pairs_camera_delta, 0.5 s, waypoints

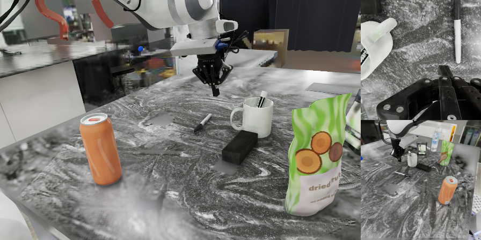R 111 -88 784, 22 88 42, -79 -9 60, 0. Camera 365, -8 -90 -43

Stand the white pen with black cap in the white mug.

position x=-16 y=+25 z=+23 rotation rx=-10.7 ry=-8.6 rz=+8.1 grip=+24
